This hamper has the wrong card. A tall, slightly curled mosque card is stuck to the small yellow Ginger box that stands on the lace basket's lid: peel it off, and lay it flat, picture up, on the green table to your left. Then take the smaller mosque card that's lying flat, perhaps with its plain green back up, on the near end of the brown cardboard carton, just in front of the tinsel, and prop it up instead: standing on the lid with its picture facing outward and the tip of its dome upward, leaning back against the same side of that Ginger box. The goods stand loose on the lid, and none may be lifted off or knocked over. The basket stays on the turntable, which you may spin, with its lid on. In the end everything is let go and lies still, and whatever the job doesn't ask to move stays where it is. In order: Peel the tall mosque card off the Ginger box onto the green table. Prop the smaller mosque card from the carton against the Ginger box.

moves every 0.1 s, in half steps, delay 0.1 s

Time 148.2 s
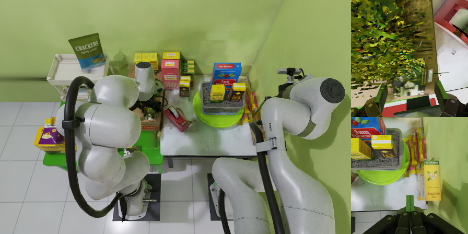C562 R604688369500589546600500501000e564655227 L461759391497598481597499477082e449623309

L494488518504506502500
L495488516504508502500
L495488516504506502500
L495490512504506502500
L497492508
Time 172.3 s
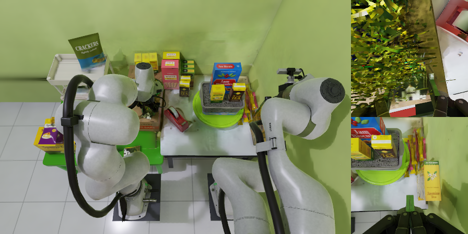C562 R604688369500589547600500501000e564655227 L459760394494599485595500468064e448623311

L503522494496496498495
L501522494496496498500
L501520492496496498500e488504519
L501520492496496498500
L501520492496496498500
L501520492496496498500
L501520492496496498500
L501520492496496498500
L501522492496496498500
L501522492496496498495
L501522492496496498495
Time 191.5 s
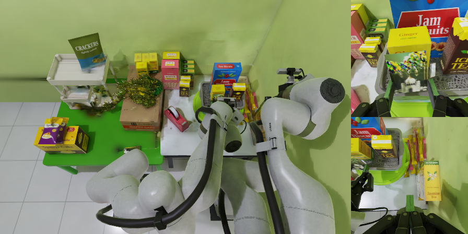C562 R604688369500589547600500501000e564655227 L556733395498547588600503501061e496650258

L505496507
L506498503
L504498500
hold
hold
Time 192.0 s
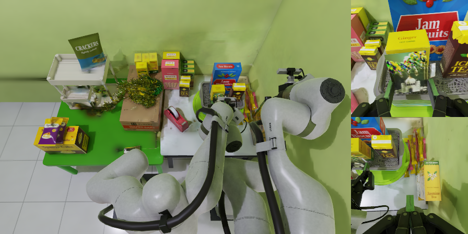C562 R604688369500589547600500501000e564655227 L557732397497545589600503501061e498653258

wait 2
L497510508
L498520518496502500490
L498528520
L500532518
L501530512
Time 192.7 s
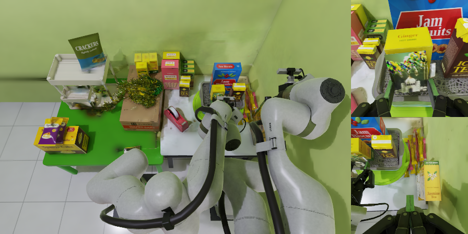C562 R604688369500589547600500501000e564655227 L556735398498546589600502501061e499654259

L504530504
L506522501
L506518499
L504508500502500500514
L504504500502500498512
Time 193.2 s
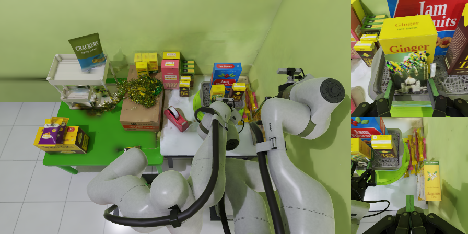C562 R604688369500589547600500501000e564655227 L556740399498547588600503501061e502656260

L504500500502500498520
L504498500502500498510
L503492492502500498509
L503486486
L502464474
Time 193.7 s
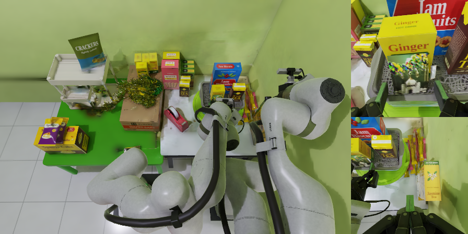C562 R604688369500589547600500501000e564655227 L556740399498547588600503501081e502656260

L501444462
L492416455
L478402450
L458398454494498503500
L443404461490498505500
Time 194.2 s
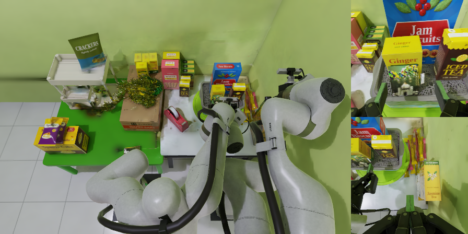C562 R604688369500589547600500501000e564655227 L559727395500542591600500500082e496653255

L444444471487498507500e416432497
L454484480485498507500e443452505
L463514487487498507500
L471522489491498507500
L475518492493498507500
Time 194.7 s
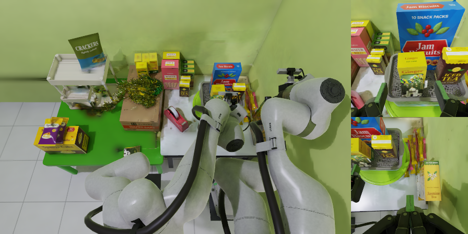C562 R604688369500589547600500501000e564655227 L555715392500544590600499500082e486645253

L479516490493500507500
L481512490493500505500
L487508493496500504500
L492504495
hold
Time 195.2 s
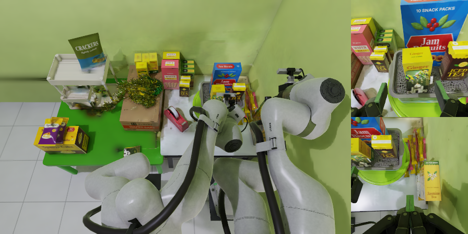C562 R604688369500589547600500501000e564655227 L552717391498546589600503500082e484644253

hold
hold
L502496502
L502496502
L502496502
L502496502
L502496502
L502496502
L502496502
L502498502
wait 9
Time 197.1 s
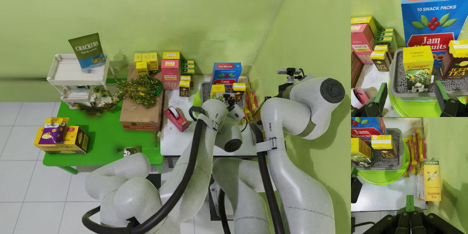C562 R604688369500589547600500501000e564655227 L552717391498546589600503501082e484644253

hold
hold
hold
hold
hold
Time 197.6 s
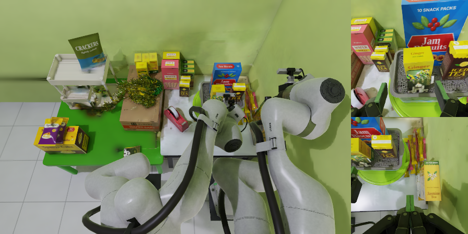C562 R604688369500589547600500501000e564655227 L552717391498546589600503501082e484644253

hold
hold
hold
hold
hold
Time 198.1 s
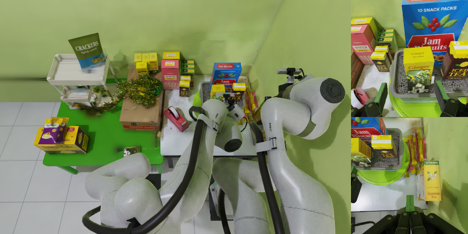C562 R604688369500589547600500501000e564655227 L552717391498546589600503501082e484644253

done
